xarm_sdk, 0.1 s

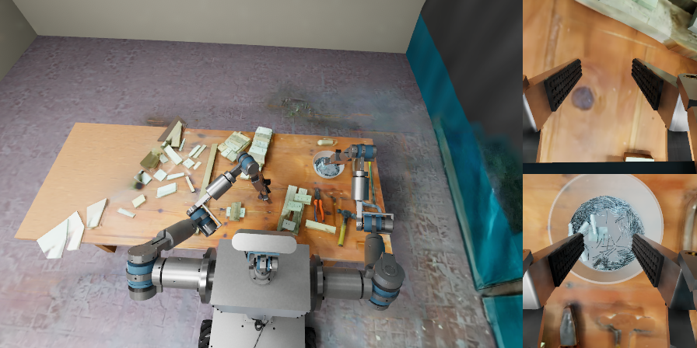R 693 -354 101, 41 1 -91, 4 -100 0, 56. L 489 -18 51, -7 -37 -93, -98 -16 13, 59. Camera -159 -1 1385, 51 2 -86, 6 -100 1
right.set_servo_cartesian([692.7, -354.4, 100.7, 179.7, -23.9, 2.3])
right.set_gripper_position(506)
left.set_servo_cartesian([489.4, -18.0, 50.6, 171.9, -20.4, -78.1])
left.set_gripper_position(536)

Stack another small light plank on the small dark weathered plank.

right.set_servo_cartesian([690.4, -355.0, 95.2, 179.8, -23.5, 2.9])
right.set_gripper_position(522)
left.set_servo_cartesian([499.6, -43.6, 61.4, 172.6, -26.0, -84.9])
left.set_gripper_position(526)
